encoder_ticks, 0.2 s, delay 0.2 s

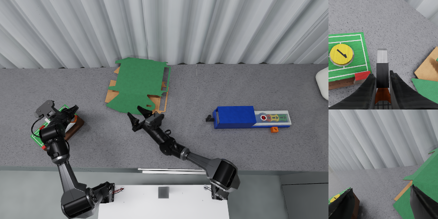R joints 59 99 -69 28 -31 5, 341 122 204, 72 69 -1, 62 -65 -45, 61. L joints 21 76 -86 -1 61 -22, 335 425 232, 63 23 -74, 58 -77 25, 15. Camera -1 -4 1056, 38 -1 -92, -3 -100 0
2723,3177,1267,2370,1692,2102,61,2285,2911,1074,2041,2747,1803,15

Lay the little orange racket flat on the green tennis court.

2725,3203,1247,2477,1578,2090,61,2359,2957,1093,2090,2745,1845,0
